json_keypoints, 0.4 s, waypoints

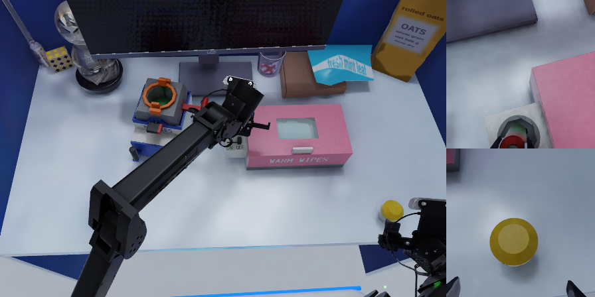R 189 -422 95, 69 -12 -71, -17 -99 0, 78. L 472 -55 116, 58 -16 -80, -27 -96 0, 18. Camera 7 20 851, 46 -5 -89, -6 -100 2
{"right": {"points": [105.3, -407.7, 180.1, 196.9, -373.6, 95.0, 180.2, -469.9, 94.6]}, "left": {"points": [402.5, -35.6, 212.0, 466.8, -73.1, 116.1, 476.8, -37.0, 116.0]}}

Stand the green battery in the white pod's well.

{"right": {"points": [105.5, -407.8, 180.3, 197.0, -373.7, 95.1, 180.4, -470.2, 94.8]}, "left": {"points": [399.9, -36.9, 210.2, 463.6, -67.2, 112.5, 470.0, -44.8, 112.5]}}
